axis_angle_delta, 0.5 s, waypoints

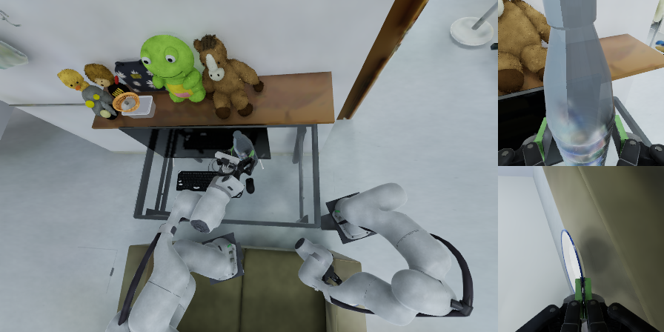R -340 -200 49, -77 -42 -48, 42 22 -88, 4. L 342 48 566, 74 -58 -34, -61 -79 0, 72. Camera 7 4 1332, 32 5 -94, -29 -95 -15

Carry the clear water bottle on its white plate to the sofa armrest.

right position: 0.1 0.2 -1.4; rotation: 0.14 -0.98 -0.11 0.5; gripper: 0.0
left position: 0.0 0.0 0.0; gripper: 3.3
